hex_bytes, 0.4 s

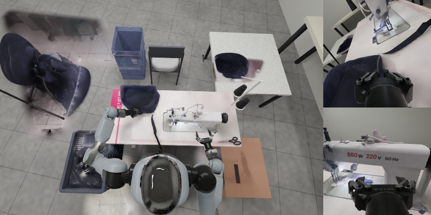R 348 1193 259, -14 34 93, 99 -1 15, 93. L -146 1303 445, 81 54 22, -9 49 -86, 13. Camera 1337, 2 94 35, 100 -2 0

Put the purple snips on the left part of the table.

6AA66599A7066628AD47F8027FC7FE800800800FFF
